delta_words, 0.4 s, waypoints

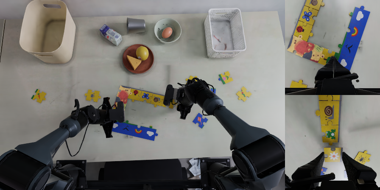R 179 799 139, 1 100 0, 24 -1 97, 53. L -113 820 71, 35 94 5, 10 1 -99, 0. Camera 834, 0 98 21, 100 0 0

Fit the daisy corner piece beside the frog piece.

R left 5 down 11 near 1 ccw 1 close 2 L left 2 down 4 near 3 tipnear 1 tipleft 1
